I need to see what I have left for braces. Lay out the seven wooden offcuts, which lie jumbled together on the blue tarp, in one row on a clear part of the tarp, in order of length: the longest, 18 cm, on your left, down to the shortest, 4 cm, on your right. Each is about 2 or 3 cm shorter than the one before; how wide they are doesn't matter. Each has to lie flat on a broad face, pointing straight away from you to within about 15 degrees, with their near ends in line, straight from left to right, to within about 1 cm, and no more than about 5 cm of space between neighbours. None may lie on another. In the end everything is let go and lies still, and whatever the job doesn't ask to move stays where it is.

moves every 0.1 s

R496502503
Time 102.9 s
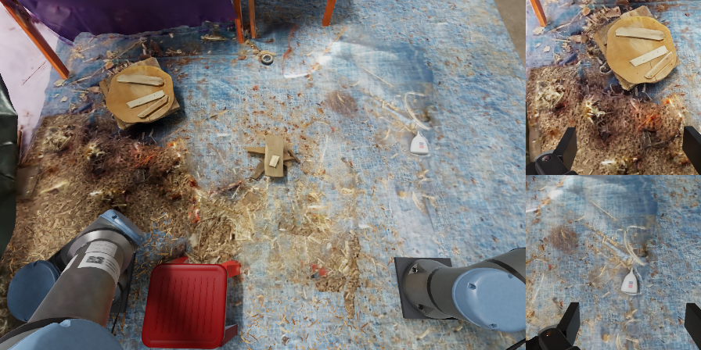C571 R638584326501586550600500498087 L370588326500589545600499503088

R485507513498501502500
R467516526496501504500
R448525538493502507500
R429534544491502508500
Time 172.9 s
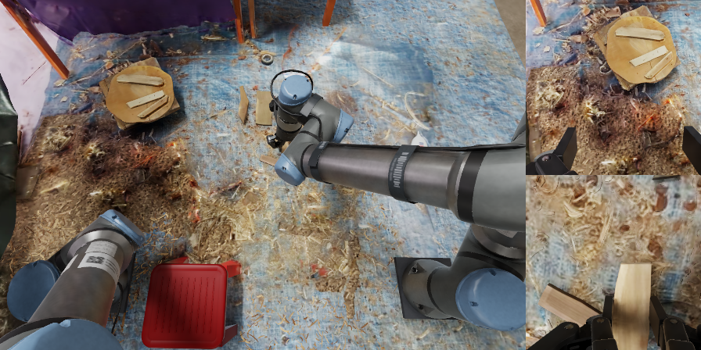C571 R522695343500600499597500522033 L370588326500589545600499503088

hold
hold
hold
R502500513500502500490
R509502545500508500490
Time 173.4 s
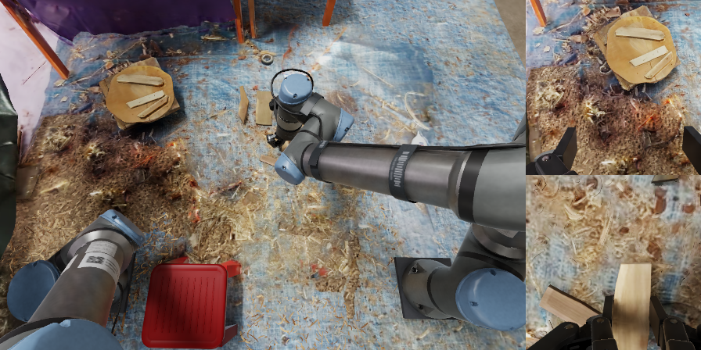C571 R523695346500600500598500521033 L370588326500589545600499503088

R522504585500514500490
R537508608499518499490
R545509605499517499490
R538509574499513500490
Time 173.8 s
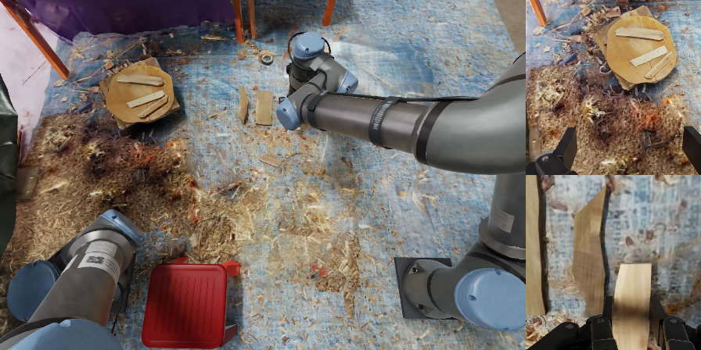C571 R535696381500600499600500500033 L370588326500589545600499503088

R521505534500506500490
R506503508
R501502500
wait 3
R500507499494501501490
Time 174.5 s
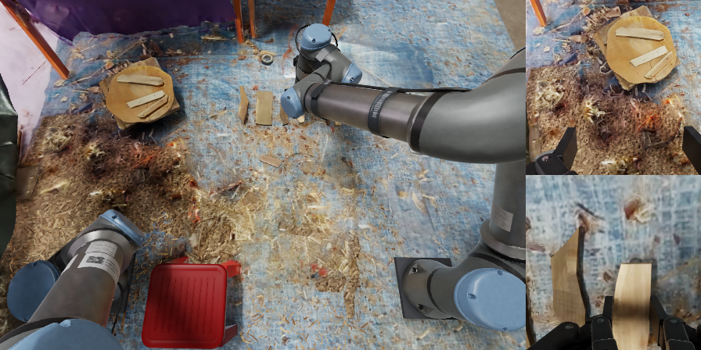C571 R538697387500600499600500497033 L370588326500589545600499503088

R500511497489502502490
R500510498489502502490
R500508499495501501490
R500508500
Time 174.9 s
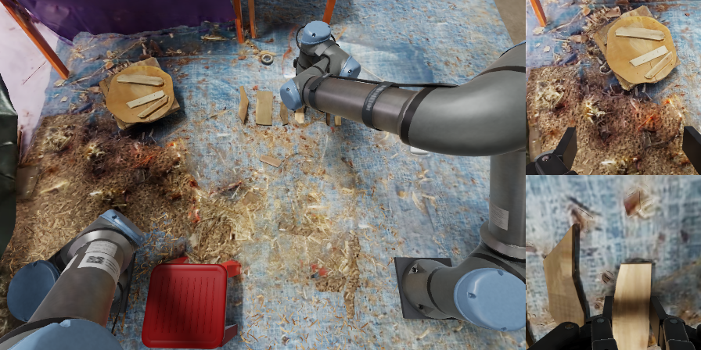C571 R538701386498599489600501495033 L370588326500589545600499503088

R500507500
R501506499
R501504499500500500514
R500503499500500500511
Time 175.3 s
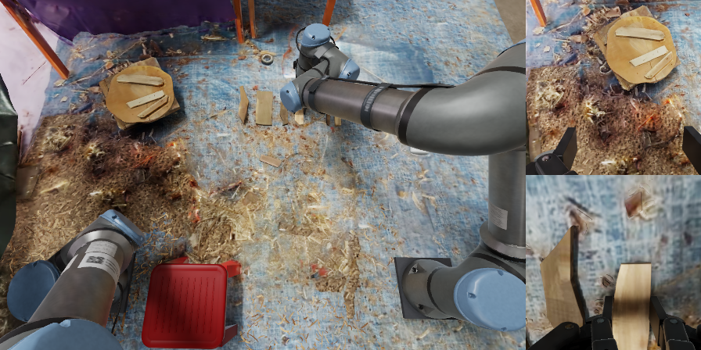C571 R538702386498599489600501495035 L370588326500589545600499503088

R500502500500500500511
R500501500500500500506
R500496500
R500490500
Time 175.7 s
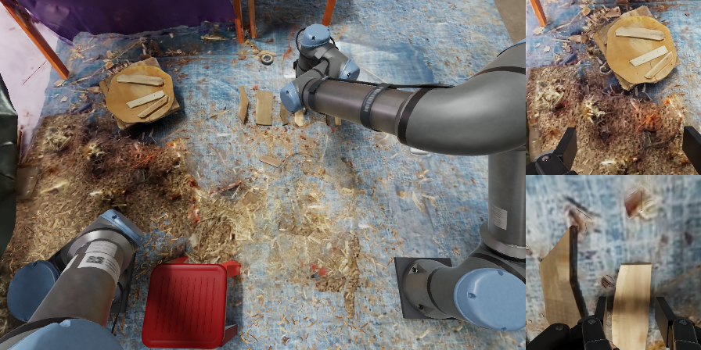C571 R538702386498599489600501495044 L370588326500589545600499503088

R500485500
R500481501
R500486501
R500486501
